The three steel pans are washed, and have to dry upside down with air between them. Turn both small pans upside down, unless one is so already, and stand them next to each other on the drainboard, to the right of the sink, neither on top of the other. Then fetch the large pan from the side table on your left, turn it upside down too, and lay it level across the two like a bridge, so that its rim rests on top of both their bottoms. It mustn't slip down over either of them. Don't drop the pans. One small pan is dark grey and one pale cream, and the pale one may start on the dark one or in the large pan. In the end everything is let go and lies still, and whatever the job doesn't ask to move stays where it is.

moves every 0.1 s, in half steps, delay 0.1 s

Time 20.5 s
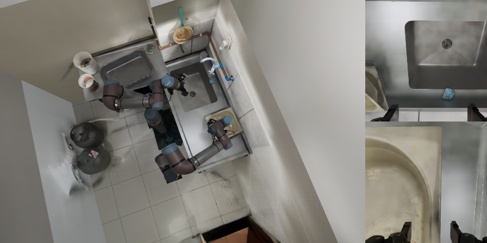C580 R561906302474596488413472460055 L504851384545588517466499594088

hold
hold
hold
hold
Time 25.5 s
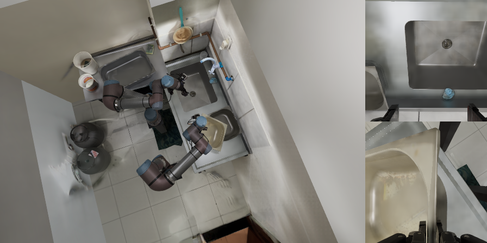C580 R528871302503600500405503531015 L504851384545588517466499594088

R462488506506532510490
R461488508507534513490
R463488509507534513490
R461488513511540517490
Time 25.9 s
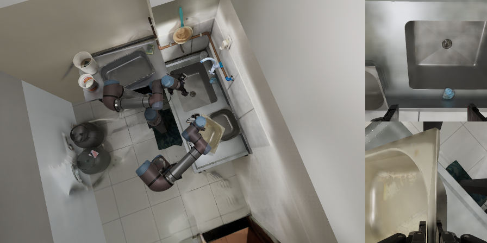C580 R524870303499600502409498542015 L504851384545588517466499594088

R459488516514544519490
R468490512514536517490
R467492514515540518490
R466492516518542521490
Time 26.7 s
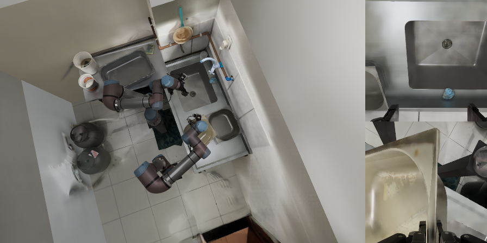C580 R515868307484597519433475570015 L504851384545588517466499594088

R480496528539544529490
R483496530541542530490
R488496530545538530490
R491496532548536529490
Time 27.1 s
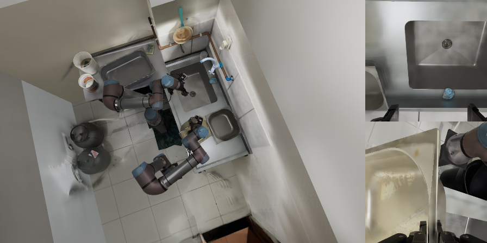C580 R512868310478591535448459575014 L504851384545588517466499594088

R496498532551532528490
R499500531551528528490
R503500531553524527490
R506502531556520527490
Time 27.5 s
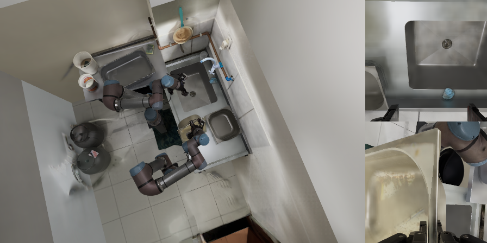C580 R512868314474579556465439571014 L504851384545588517466499594088

R511504529559514526490
R516506529560510524490
R515504522547508519490
R517506519541504516490
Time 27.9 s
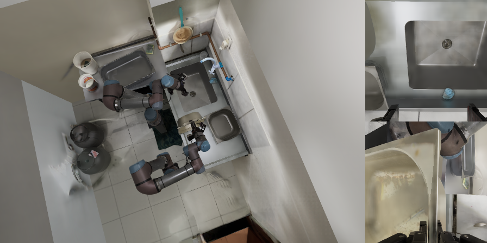C580 R512869318470561574477420556014 L504851384545588517466499594088

R520506518538500514490
R521508516535498515490
R520508513530498512490
R518506512530496512490
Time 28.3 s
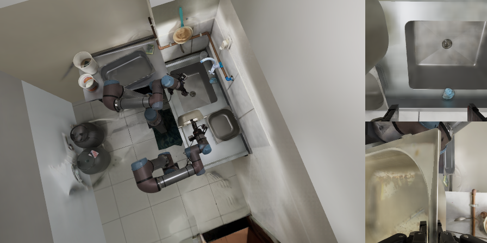C580 R515869320467544583483410541014 L504851384545588517466499594088

R519504511530496512490
R519502511532494513490
R517502510527494513490
R517498510533494514490
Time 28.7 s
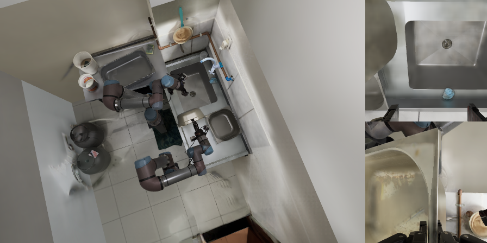C580 R516870322462532587487405529014 L504851384545588517466499594088

R516492509537494516490
R514492508535494515490
R514490508540500518490
R510496506536500518490
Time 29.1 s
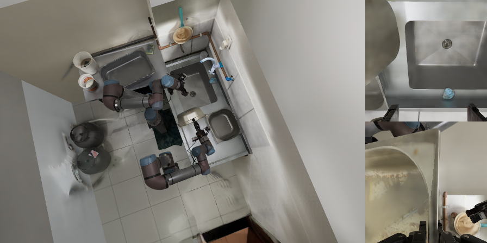C580 R518870322458519589492402517015 L504851384545588517466499594088

R510494506536506518490
R511496504530508517490
R510498503526510515490
R510500503523510513490
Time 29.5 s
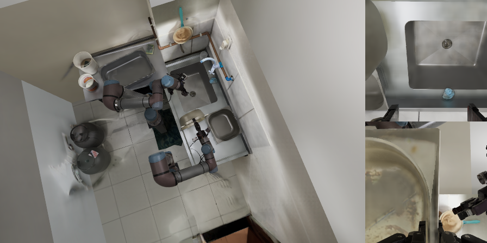C580 R518870323458503591499400503016 L504851384545588517466499594088

R510502503518510512490
R510502503517510511490
R510502503515510510490
R508502502511508509490
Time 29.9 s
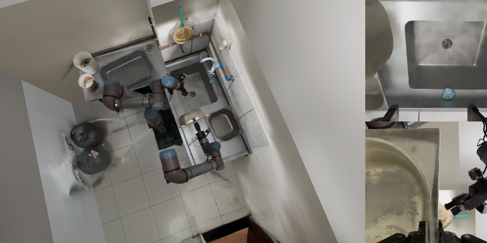C580 R519870323462493592504400494016 L504851384545588517466499594088

R506502501510506508490
R504504500508506507490
R504504500508506507490
R503506499508506507490
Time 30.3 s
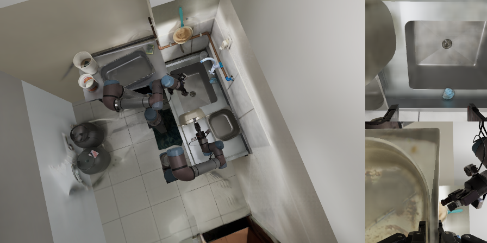C580 R520871324465488593507401490016 L504851384545588517466499594088

R502506501508506507490
R502506501508506507490
R502504501508506507490
R500504500506504506490
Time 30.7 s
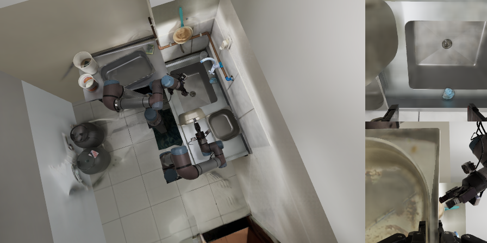C580 R520871324467485593508401487016 L504851384545588517466499594088

R500502500
hold
hold
hold
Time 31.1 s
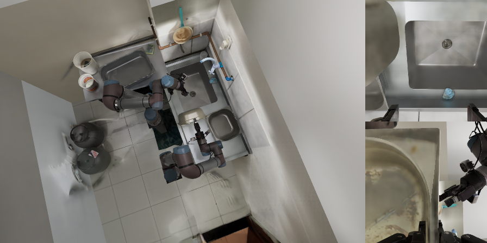C580 R520872324469483593510402485016 L504851384545588517466499594088

hold
hold
hold
hold
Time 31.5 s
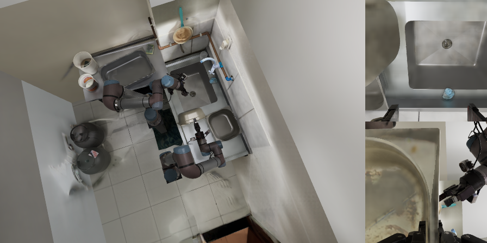C580 R520872324469482593510402485016 L504851384545588517466499594088

hold
R501498498513500505490
R502494497525500512490
R502496497524500511490
R502496497520500509490
R502498497511500504490
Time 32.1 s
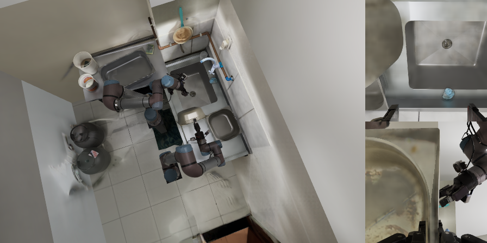C580 R520871323469475592514403478016 L504851384545588517466499594088

R501498498506500501490
hold
hold
hold
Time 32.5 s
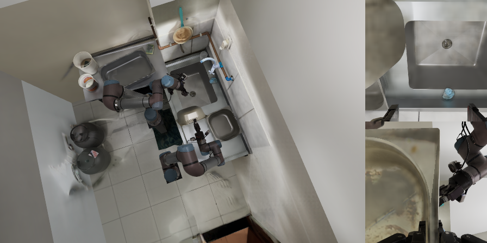C580 R520871323470471591515405474016 L504851384545588517466499594088

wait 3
R502508501502502501490
R502516501
R506520490
R509518480
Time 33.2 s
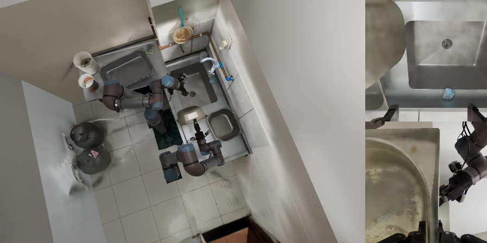C580 R520872323470470591515405473016 L504851384545588517466499594088

R511516467
R512512470
R511510467
R511510463
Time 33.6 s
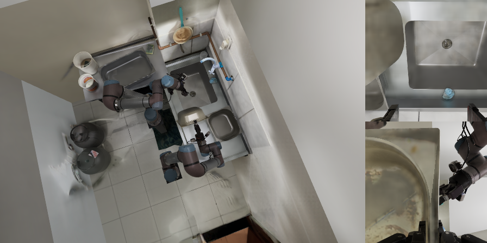C580 R522874320470470591515405473016 L504851384545588517466499594088

R512512461498500499490
R511510463
R511510463
R512512461497500498490
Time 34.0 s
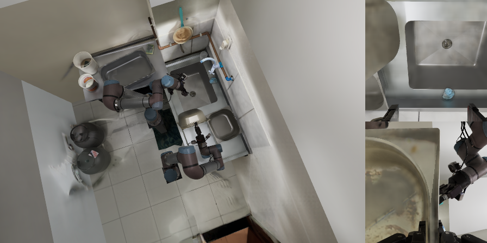C580 R523876316470470591515405473016 L504851384545588517466499594088

R513514459
R513512464
R513514464494500499490
R511516463492500498490
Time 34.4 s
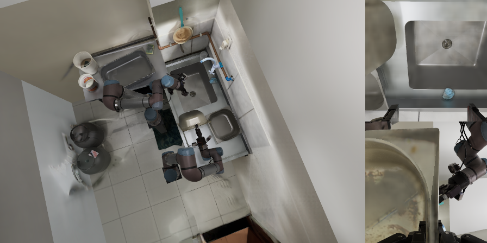C580 R525877311470471591514404474016 L504851384545588517466499594088

R512518461490500497490
R510516465490500497490
R512518466490500497490
R513520464490500497490
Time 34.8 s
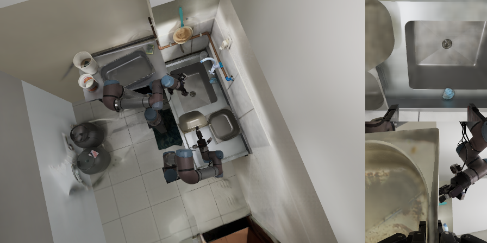C580 R526879307469474592513403477015 L504851384545588517466499594088

R514522462490500497490
R512520466490500497490
R512520466490500497490
R510520465490500497490
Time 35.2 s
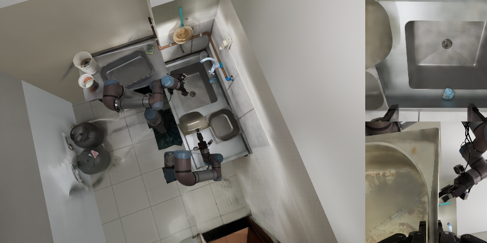C580 R527881303469478592512403481015 L504851384545588517466499594088

R511522463490500497490
R512524461489500496490
R513522464490500497490
R513524464489500496490
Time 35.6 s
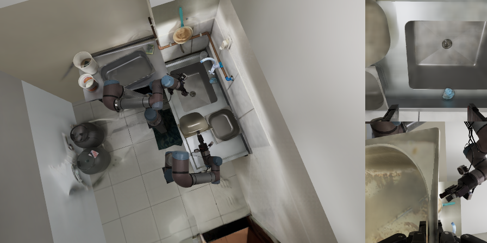C580 R528884299468482593511402485015 L504851384545588517466499594088

R514524462489500496490
R512526461489502496490
R513526459488502498490
R513526459488502498490
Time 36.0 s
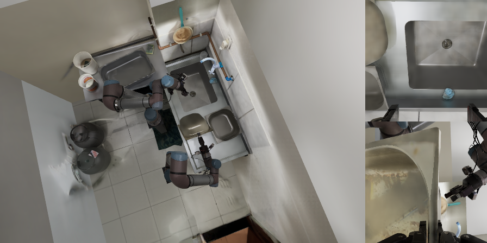C580 R530886294468487594509401489015 L504851384545588517466499594088

R512524461488500498490
R511526463489500496490
R511526463489500496490
R512528461489500496490
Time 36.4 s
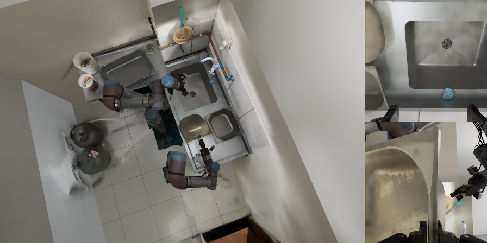C580 R531890289467492594508400494014 L504851384545588517466499594088

R514530462489500496490
R515530460489500496490
R515530460487500495490
R514528462489500496490
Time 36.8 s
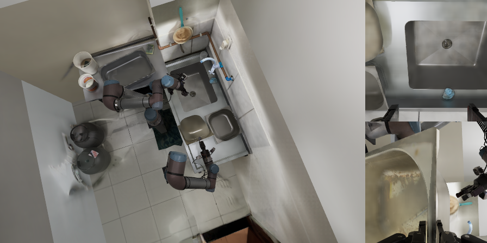C580 R533893285467497594506400499016 L504851384545588517466499594088

R512530461489500496490
R512530461490502497490
R512530461490502497490
R511532463492502498490
